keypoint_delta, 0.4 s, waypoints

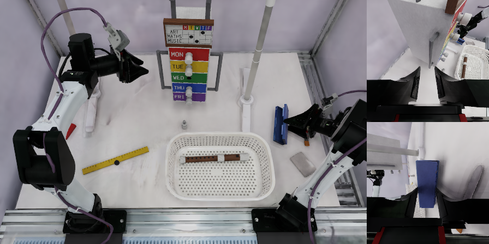R 382 897 521, -70 34 63, 42 91 -2, 50. L -148 662 607, 87 20 46, 47 0 -88, 38. Camera 944, -2 86 51, 100 2 0

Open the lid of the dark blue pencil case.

R491500496517540497481463498 L500500499500500502500500502
